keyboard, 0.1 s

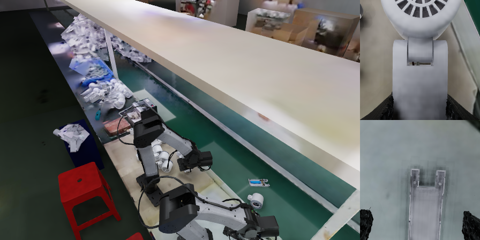R 242 874 361, 11 95 31, 89 4 -46, 82. L 30 884 741, -13 78 62, 95 -8 30, 41. Camera 931, 0 61 79, 100 0 0

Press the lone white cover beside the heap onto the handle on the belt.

R> d2 f4 w2 x1 L> a1 f2 s1 x41
